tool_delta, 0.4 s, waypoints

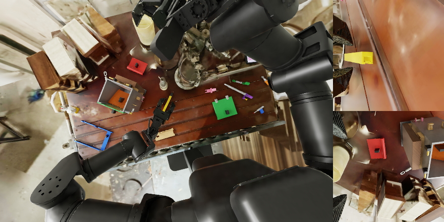R -73 392 262, -59 79 17, -69 -60 41, 95. L 8 688 71, 35 61 71, -90 0 43, 41. Camera 700, -1 100 0, 100 1 0

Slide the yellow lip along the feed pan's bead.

R500500500500500500501 L500501501500501499459
